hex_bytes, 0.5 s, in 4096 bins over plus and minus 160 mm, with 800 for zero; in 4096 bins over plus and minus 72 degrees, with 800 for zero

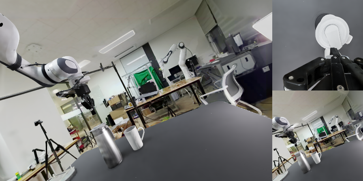R -279 8 627, 0 100 0, -4 0 100, 0. Camera 328, 0 0 100, 90 44 0

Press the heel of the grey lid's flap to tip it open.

90A80F94880280269BFFF
